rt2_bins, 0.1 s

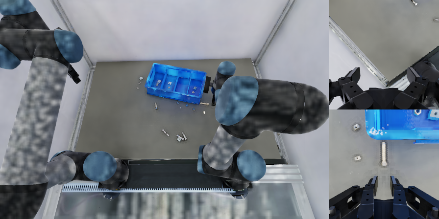R 401 -245 50, 0 0 -100, 96 -26 0, 25. L 314 409 415, 1 -2 -100, -64 -77 1, 85. Camera -150 12 967, 48 3 -88, 0 -100 -4

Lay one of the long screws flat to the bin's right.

0 129 132 127 128 128 128 181 128 128 128 128 128 128 0
